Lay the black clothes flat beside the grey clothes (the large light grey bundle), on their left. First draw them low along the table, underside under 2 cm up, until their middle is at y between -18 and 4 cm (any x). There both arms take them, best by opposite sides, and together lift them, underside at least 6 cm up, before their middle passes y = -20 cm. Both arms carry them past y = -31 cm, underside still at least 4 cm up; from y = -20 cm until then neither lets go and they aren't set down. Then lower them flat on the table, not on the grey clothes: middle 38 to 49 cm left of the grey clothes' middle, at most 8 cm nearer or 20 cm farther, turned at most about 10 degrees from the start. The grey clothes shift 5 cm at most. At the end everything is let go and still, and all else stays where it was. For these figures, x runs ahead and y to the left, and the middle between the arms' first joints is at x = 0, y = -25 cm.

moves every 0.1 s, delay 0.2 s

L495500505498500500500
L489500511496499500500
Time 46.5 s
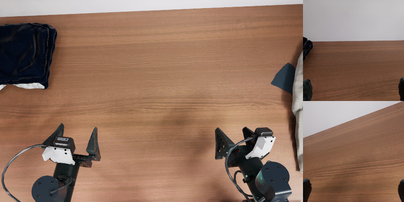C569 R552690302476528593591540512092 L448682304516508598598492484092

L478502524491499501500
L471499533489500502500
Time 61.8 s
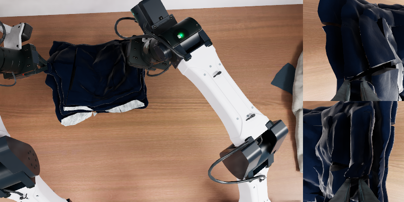C569 R486665343458586529590544500009 L426671343541585532590456502012

R508498507503501498492 L505492504
R508498507503501499492 L504492504
R507498506503502499492 L503493504
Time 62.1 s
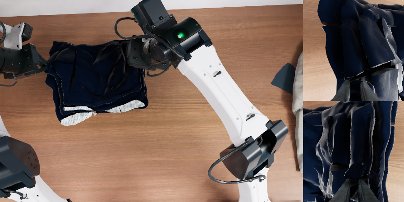C569 R486665343458586529590544501009 L427671343541585533590456502012

R506499505 L502495502
R505499504 L502496502
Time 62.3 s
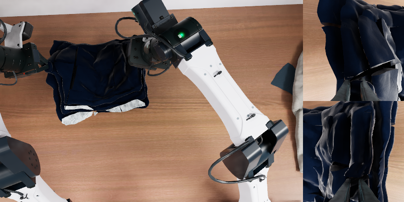C569 R487665344458586530590544501009 L427670344541585533590456502012

R505499504 L502496502
R505499503 L502496501
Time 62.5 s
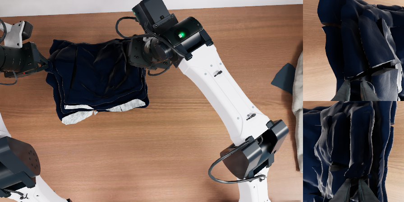C569 R487665344458586530590544501009 L427670344541585533590456502012

R505499503 L502497501
R505499503 L502497501
R505499503 L502497501
R505499503 L502497501
R505498503 L502497501
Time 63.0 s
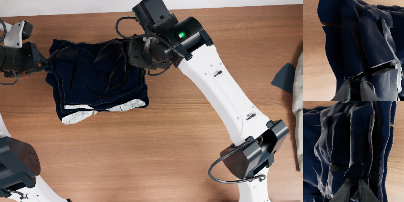C569 R487665344458586530590544501009 L427670344540585534590456502012

R505496502 L502497500
R504494502 L502497500
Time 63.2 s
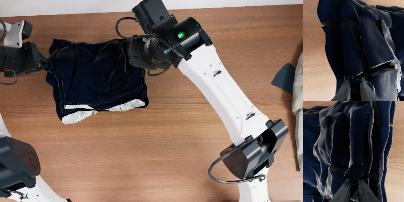C569 R487666344459586530590543500009 L427670344540585534590456502012

R504495502 L502497500
R504494502 L502497500
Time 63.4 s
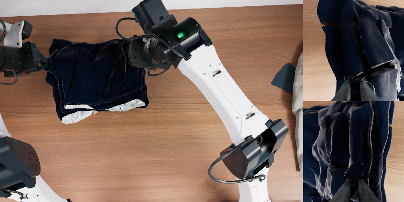C569 R487666344459586530590543500009 L427670344540585534590456502012

R504494502 L502497500
R512494501 L510498500
R519494501 L517497500
R537493499 L535498498500502499490
R550488495 L549499493
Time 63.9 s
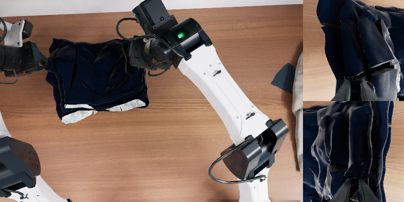C569 R489668345460587530591542499009 L429669346540585535590457501012

R564486492502500502492 L565498489
R571486491502499503492 L573496486499499500490
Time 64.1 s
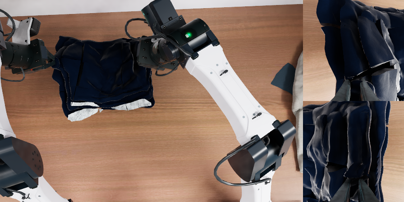C569 R498669345462587530591540497009 L436670347542584534590456498012

R574489491503498503492 L575497485498498500490
R573492491503498502492 L574501484496496500490
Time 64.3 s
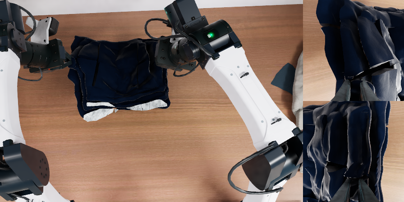C569 R514667343462587531591541495009 L453669346543584535590457494012

R572495491502497502492 L573505485495496500490
R573496491502497502492 L573506484495496499490
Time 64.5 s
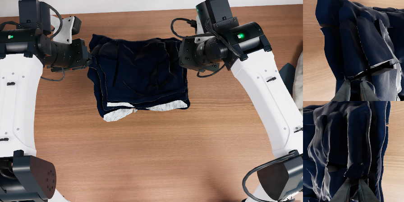C569 R524666342462587532591542494009 L463669346543583535590457493012

R570501492502497502492 L569510485495496500490
R565505493503496502492 L565515486495496500490
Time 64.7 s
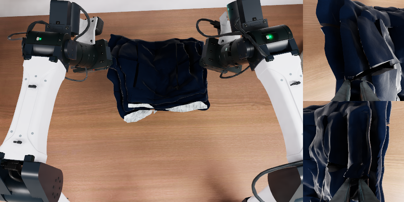C569 R538667341463587532591542492009 L477669345543583534590457493012

R554520494503495502492 L557534487494496500490
R547533494503495503492 L550554489493497501490
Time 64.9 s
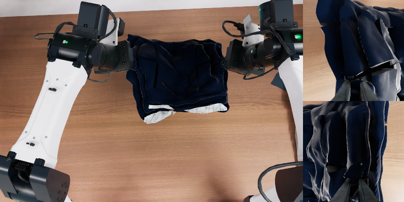C569 R551668340463587532591541491009 L489668344543583536590457492012

R533549495503495504492 L536578489491497501490
R523557496503495505492 L525589489492498501490
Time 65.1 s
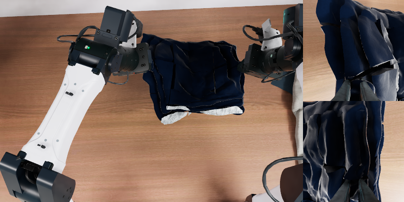C569 R562674339464588532591540491009 L500672343545581537589455491012

R512556495503495509492 L512586488492498499490
R508552495502496512492 L504580488492498497490
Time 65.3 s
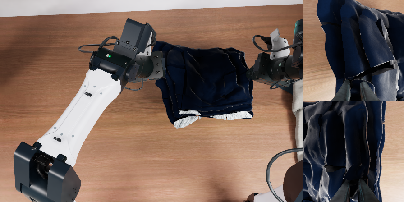C569 R569688339464587534591540492009 L507688343546581536588453492012

R503548496501496516492 L496569489493499494490
R500548497500497518492 L490563489493499491490
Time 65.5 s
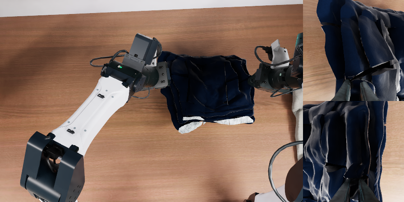C569 R571694338462586535590542493009 L508697343548580536587451493012

R495544497500496520492 L487557488493500490490
R489540495500495521492 L486557486492501490490
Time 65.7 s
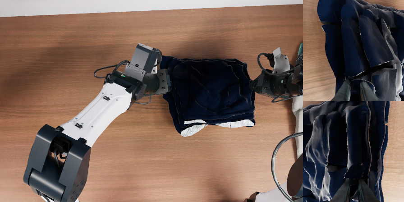C569 R575702338459584537588546492009 L509705343552577537584447493012

R485531495500494519492 L489549485492502492490
R484523495500494517492 L491540485493502493490
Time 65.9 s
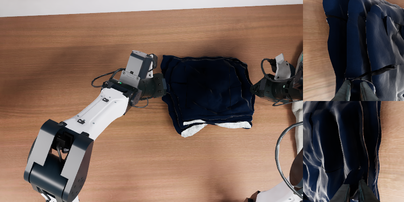C569 R577711338453580537584553490009 L507713343557574537580440495012

R484512495501493513533 L493527486494503496531
R485511494500493510533 L494520486495503498531
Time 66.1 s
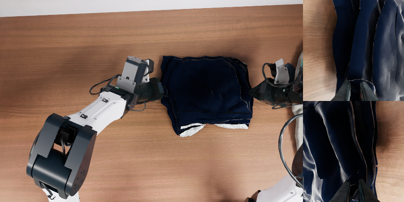C569 R577712338449578537581557490009 L506717343559572536578438496012

R488502493500494508526 L491511485495503500526
R491492492499496508506 L487505484496502502506
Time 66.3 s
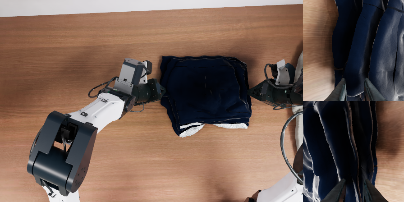C569 R577714338447576537581559494041 L506717343562570535576435496042

R498477490499497508521 L480490482496502502521
R506463490501498506519 L474473483499501502519
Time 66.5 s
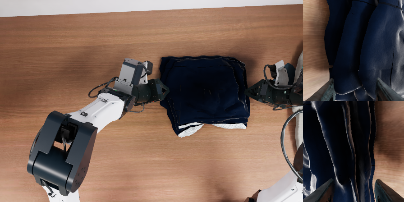C569 R576713336445576534579561493050 L506718340562572531576435498051

R513449496506498504527 L471458486502500501527
R515440499508497503519 L471454487503500501519
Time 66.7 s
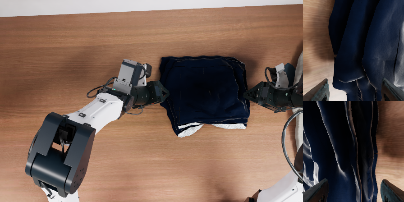C569 R577711333443576531578562490063 L503715338562573529576436499064

R512446501509497502518 L474464488502501501517
R509455502509497502509 L479471492503501501509
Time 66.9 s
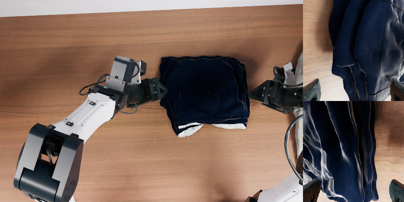C569 R581703331443576530578562489081 L500706336562573530576435500082

R503469502507497503500 L486480498504501501505
R499477504507498504500 L490485501505501501500
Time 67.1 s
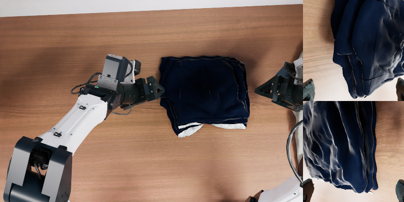C569 R584697331444576532578562491090 L496702334562573529576435500090

R496483505506498504500 L492490502504501501500
R494485504505499504500 L492493502503500501500
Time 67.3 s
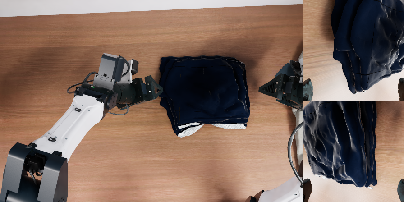C569 R585695330444576532579561493090 L496700334562573529576435499091

R494485504505499504500 L492494503503500501500
R494485504504499505500 L492494503503500501500
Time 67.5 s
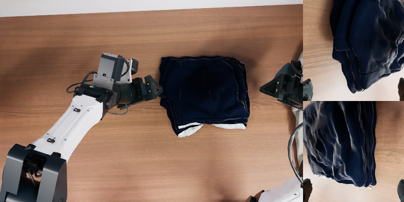C569 R585695330444576532579561493090 L496700333562573529576435499091

R494485504504500505500 L492494503503500501500
R495486505505500504500 L492494503503500501500
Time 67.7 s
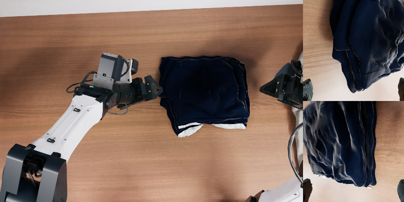C569 R585695330444576532579561493090 L496699334562573529576435499091

R495486505505500504500 L492494503503500501500
R494486504504500505500 L493495503503500502500
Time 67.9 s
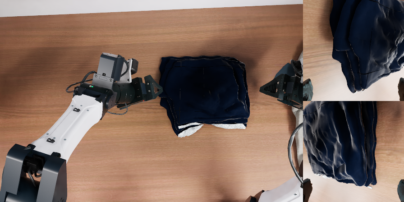C569 R585695330443576532579561493090 L496699334562573529576435499091

R494486504504500505500 L493495502503500502500
R494486505504500505500 L493495502503499502500
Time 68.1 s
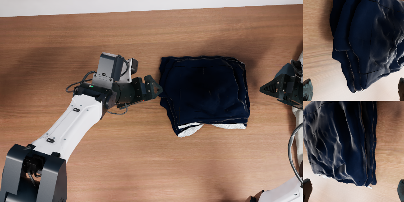C569 R585695330444576532579561493090 L496699334563573529576435498091

R494486505505500504500 L493496502503499502500
R495486505505500504500 L493496502503499502500
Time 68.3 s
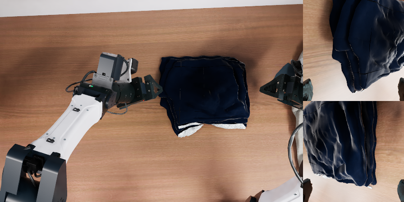C569 R585695330444576532579561493090 L496699334563572529576435498091

R494486504504500505500 L493496502503499502500
R494487504504500505500 L493496502503499502500
R494487505504500505500 L492496502503499502500
R494487504504500505500 L493497502503499502500
R494487504504500505500 L493500502
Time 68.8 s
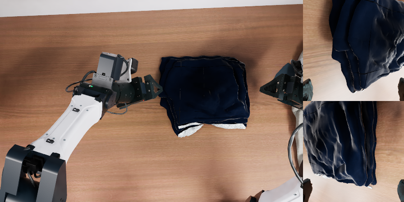C569 R585695330444576532579561493090 L495698334563572530576435497091

R494487505504500505500 L494502501
R494487505504500505500 L494502501
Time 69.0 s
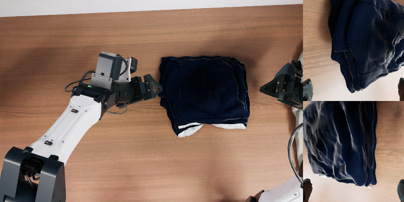C569 R585695330444576532579561493090 L495697334563572530576435497091

R494487505504500505500 L494502501
R494487505504500504500 L494502501
R494487505504500505500 L494502501
R495488504504500504500 L495502500
